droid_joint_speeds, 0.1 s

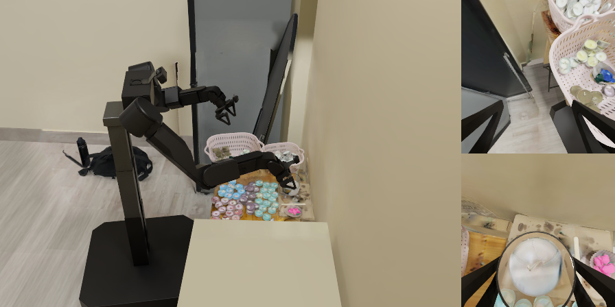R joints -43 8 37 -53 -30 -25 45, 650 -173 69, 66 -5 -75, -6 -100 2, 83. L joints 12 -43 -9 103 48 -9 -71, 438 301 161, 51 -26 -82, -45 -89 0, 99. Camera 133 -1609 1255, 13 82 -56, 99 -16 0

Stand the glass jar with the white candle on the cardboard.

[0.00, 0.00, 0.00, 0.00, 0.00, 0.00, 0.00, 0.28, 0.00, 0.00, 0.00, 0.00, 0.00, 0.00, 0.00, 0.01]
